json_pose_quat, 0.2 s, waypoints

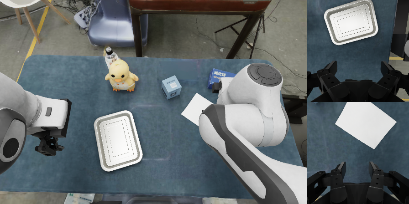R 407 -249 211, -2 1 -100, -3 -100 -1, 45. L 327 257 302, 0 -3 -100, -100 -5 0, 85. Camera 197 -29 866, 40 1 -92, 4 -100 0
{"right": {"position": [0.407, -0.249, 0.211], "rotation": [0.005, -1.000, 0.013, 0.008], "gripper": 0.045}, "left": {"position": [0.327, 0.257, 0.302], "rotation": [0.009, 0.726, -0.688, 0.011], "gripper": 0.085}}

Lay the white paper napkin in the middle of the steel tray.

{"right": {"position": [0.423, -0.253, 0.191], "rotation": [0.000, -0.993, -0.118, 0.005]}}
